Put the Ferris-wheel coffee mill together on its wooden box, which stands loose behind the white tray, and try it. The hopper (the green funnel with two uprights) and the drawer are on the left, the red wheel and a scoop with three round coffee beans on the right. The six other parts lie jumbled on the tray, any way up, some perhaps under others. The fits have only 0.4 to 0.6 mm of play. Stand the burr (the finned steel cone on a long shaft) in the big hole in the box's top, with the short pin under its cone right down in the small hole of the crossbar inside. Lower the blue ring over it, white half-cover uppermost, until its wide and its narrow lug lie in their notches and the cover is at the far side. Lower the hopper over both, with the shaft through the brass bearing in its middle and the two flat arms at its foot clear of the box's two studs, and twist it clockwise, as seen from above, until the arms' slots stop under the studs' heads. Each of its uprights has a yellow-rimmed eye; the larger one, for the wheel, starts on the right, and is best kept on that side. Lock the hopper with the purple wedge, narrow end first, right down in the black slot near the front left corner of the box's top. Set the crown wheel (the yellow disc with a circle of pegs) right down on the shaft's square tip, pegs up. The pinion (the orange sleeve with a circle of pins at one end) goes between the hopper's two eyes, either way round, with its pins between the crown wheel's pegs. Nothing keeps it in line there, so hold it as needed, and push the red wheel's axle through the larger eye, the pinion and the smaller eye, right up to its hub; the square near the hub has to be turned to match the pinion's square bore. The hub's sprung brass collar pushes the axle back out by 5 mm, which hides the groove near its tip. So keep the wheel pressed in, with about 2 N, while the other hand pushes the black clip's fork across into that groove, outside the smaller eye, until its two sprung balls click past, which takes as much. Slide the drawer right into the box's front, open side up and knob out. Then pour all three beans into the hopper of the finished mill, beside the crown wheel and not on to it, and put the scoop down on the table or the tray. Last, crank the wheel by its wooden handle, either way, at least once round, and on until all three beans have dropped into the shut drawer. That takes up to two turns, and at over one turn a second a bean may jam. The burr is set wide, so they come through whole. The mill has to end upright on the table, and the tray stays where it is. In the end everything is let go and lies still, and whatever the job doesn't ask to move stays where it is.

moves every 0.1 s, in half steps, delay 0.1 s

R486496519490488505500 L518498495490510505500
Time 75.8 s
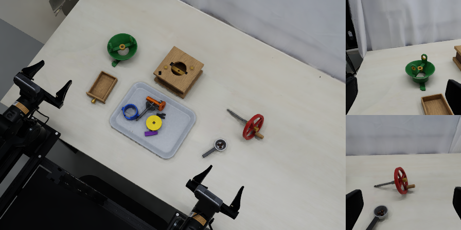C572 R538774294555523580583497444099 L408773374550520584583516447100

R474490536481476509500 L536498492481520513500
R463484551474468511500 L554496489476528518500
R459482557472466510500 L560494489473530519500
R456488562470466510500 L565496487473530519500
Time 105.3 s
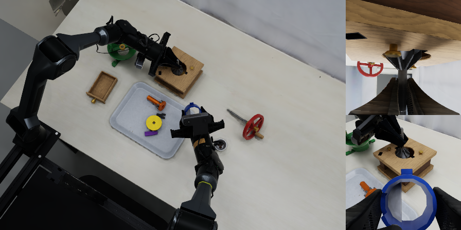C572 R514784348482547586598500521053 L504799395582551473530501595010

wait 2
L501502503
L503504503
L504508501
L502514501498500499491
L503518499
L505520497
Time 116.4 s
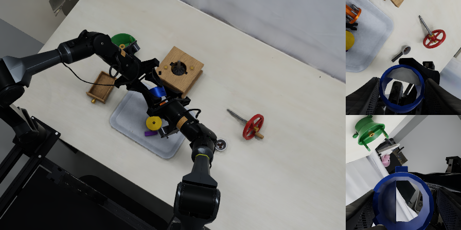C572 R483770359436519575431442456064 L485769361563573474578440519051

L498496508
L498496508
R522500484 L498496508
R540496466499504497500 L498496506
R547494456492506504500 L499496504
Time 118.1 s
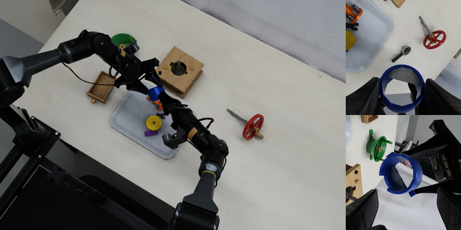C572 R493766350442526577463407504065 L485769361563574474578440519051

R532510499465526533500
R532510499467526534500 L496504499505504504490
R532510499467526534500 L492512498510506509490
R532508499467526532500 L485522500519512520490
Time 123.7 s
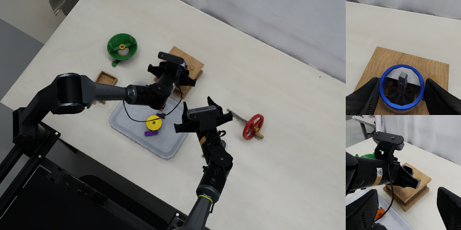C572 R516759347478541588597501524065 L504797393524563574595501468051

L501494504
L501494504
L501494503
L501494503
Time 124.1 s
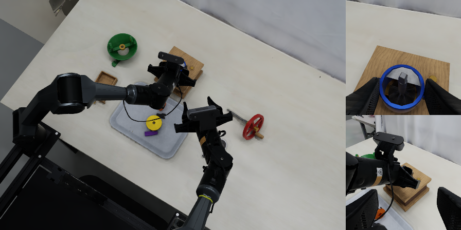C572 R516759347478541588597501524065 L504797393524563574595501468051

L501494503
L502492501
L502494501
L502494501
hold
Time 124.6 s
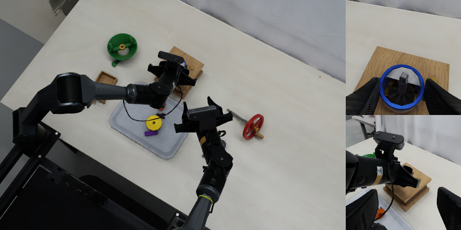C572 R516759347478541588597501524065 L504797393524563573595500468051

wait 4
L500504500
L499506502
L499510502
L499512502
L500516500
L500522500
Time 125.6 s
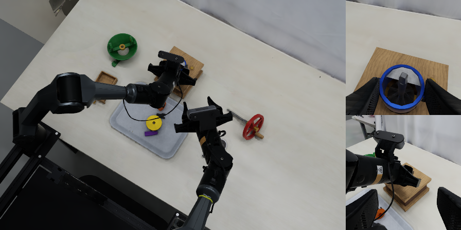C572 R516759347478541588597501524065 L504797394525563573595500468051

L500526500
L499532502
L497536501
L496536501
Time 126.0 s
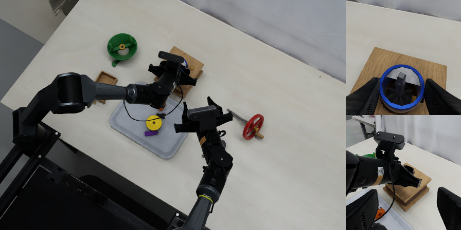C572 R516759347478541588597501524065 L505797394526563573595498468051

L496534501
L496534499
L496532499
L496532499500502506490
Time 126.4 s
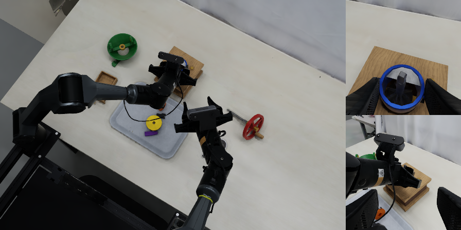C572 R516759347478541588597501524065 L505798394526562574595498469051

L496532499500502506490
L496532499500502506490
L500500500500500500490
hold
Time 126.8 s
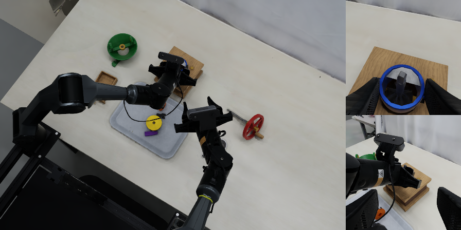C572 R516759347478541588597501524065 L505798394526562574595498468051

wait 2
L497498497499502502490
L494492494499502504490
L494490492
L492488491499502504490
L493488496
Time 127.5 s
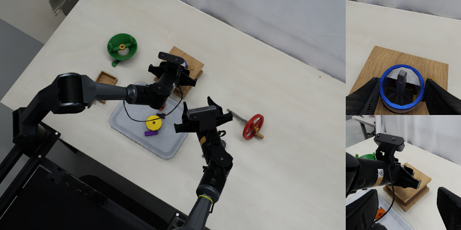C572 R516759347478541588597501524065 L504798394526563573595499468051

L492490498
L494492498
L494492498
L494492500
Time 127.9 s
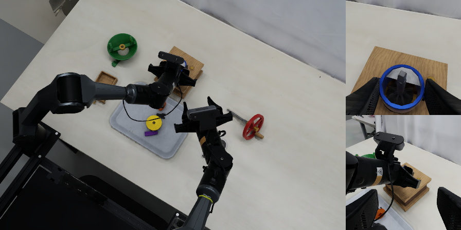C572 R516759347478541588597501524065 L504797393526563573594500467051

L494492500
L494494500
L494498500
L496500501
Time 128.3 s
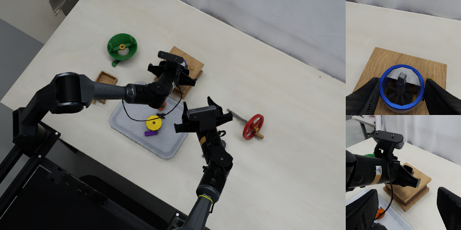C572 R516759347478541588597501524065 L504796393526563573594499467051

hold
hold
hold
hold
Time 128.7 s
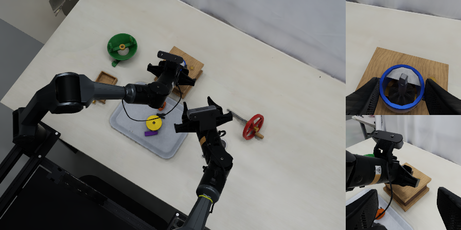C572 R516759347478541588597501524065 L503797393525563573595500467051

hold
L500502500
L501506498
L501508498
L501510498
L503512499
L502514501
L504514501
L504514501
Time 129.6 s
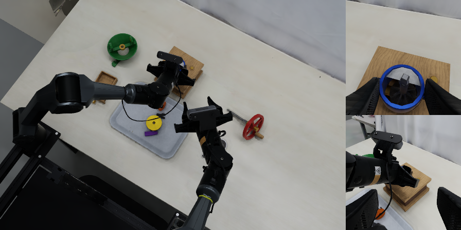C572 R516759347478541588597501524065 L503797393525563573595500468051

L505516504
L505520504499500502490
L505524504
L508524502
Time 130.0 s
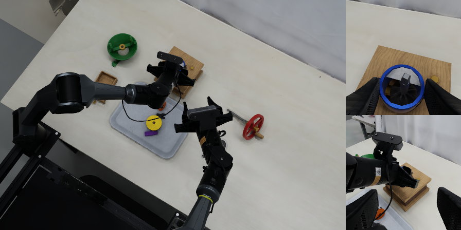C572 R516759347478541588597501524065 L503798393525563574595501468051

L508528502
L506532502
L506534502
L504536501
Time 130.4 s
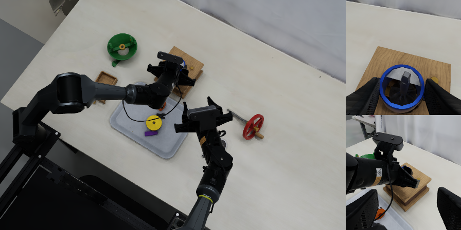C572 R516759347478541588597501524065 L503798394525562574595500468051

L504536499
L500500500500500500490
L500500500
hold
